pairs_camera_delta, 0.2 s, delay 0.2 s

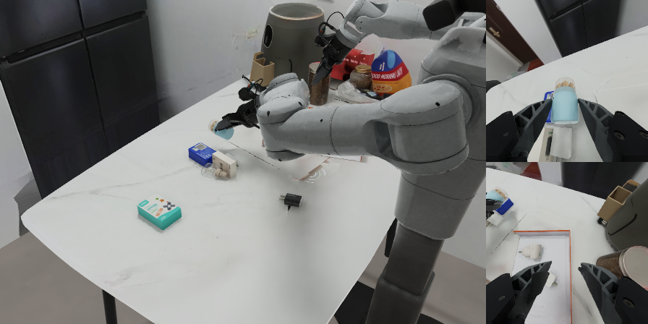R 245 -277 1477, -48 61 63, 29 -57 77, 52. L -57 -103 1363, -71 31 64, 63 -13 77, 44. Camera 817, 0 -81 -59

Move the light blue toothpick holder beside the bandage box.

R: position x=+0 y=+0 z=+0 rotation rx=-0.1 ry=-0.1 rz=+0.1 grip=+1 | L: position x=-1 y=-2 z=-1 rotation rx=+0.1 ry=+0.0 rz=+0.1 grip=-17
